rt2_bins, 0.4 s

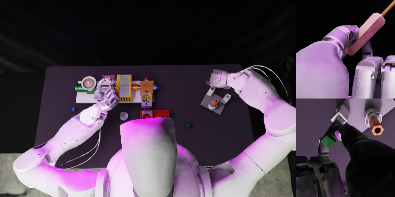R 507 -350 155, 36 -22 -91, -52 -85 0, 12, tips -45 -83 197, -44 -103 196, -28 -77 98, -6 -78 91, 12 -85 82. L 468 185 338, 41 -5 91, 30 -93 -19, 13, tips -43 86 192, -44 107 193, -26 79 99, -6 81 93, 13 87 83. Camera 22 17 1262, 35 -1 -94, -3 -100 0

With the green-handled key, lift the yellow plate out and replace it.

0 128 128 147 128 128 128 255 128 128 128 128 128 128 128 128 128 128 128 128 128 128 128 128 128 128 128 128 128 255 128 128 128 128 128 128 128 128 128 128 128 128 128 128 128
